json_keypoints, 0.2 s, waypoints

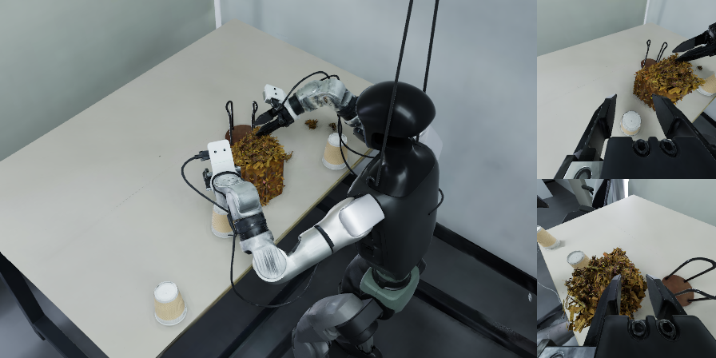R 394 -24 172, 55 64 -54, 75 -66 -1, 32. L 345 171 210, 71 -50 -49, -57 -82 1, 49. Camera -321 786 1145, 44 -52 -73, -76 -65 0
{"right": {"points": [327.6, -100.2, 236.4, 374.1, -6.3, 172.4, 413.3, -40.7, 171.7]}, "left": {"points": [259.1, 230.7, 269.7, 324.9, 142.4, 210.7, 364.3, 199.5, 210.0]}}

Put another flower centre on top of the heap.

{"right": {"points": [328.2, -110.4, 252.5, 377.2, -17.9, 188.4, 415.3, -53.0, 187.8]}, "left": {"points": [259.1, 230.6, 269.5, 324.6, 142.1, 210.5, 364.3, 199.6, 209.7]}}
